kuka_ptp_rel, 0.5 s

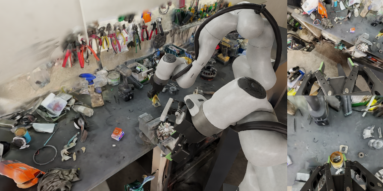R joints 38 11 -27 -140 -21 162 62, 531 -222 105, 25 -15 -96, -50 -87 1, 47. L joints 4 -63 7 -161 0 126 11, 346 356 397, 48 -2 -88, -2 -100 2, 88. Camera 324 808 997, 20 -74 -64, -96 -27 1

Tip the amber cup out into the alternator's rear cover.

R: PTP_REL {A1 -5.26, A2 -5.88, A3 8.17, A4 -5.97, A5 21.48, A6 -1.91, A7 -23.23}
R: GRIP(5.9)
